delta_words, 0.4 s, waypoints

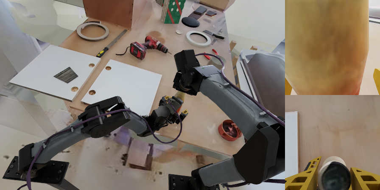R 253 501 465, 28 77 58, 92 -4 -39, 35. L 265 650 465, 69 7 72, 72 2 -69, 92. Camera 706, 10 78 62, 99 -13 0

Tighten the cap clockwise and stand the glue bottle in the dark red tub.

R right 1 up 9 near 1 tipaway 1 close 15 L left 4 up 27 near 1 ccw 2 tipright 3 open 1
